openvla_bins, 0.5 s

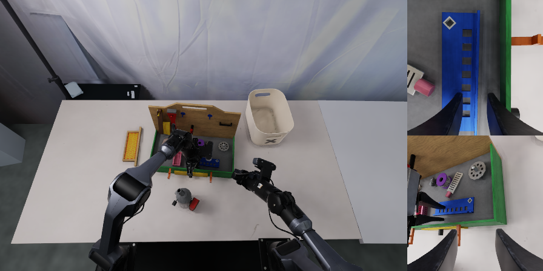R 144 145 851, -38 -22 90, 84 32 43, 39. L -27 120 980, 23 50 83, -12 87 -48, 26. Camera 988, 2 -48 -88

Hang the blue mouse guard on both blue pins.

128 128 128 128 128 128 103 128 128 128 128 128 128 63
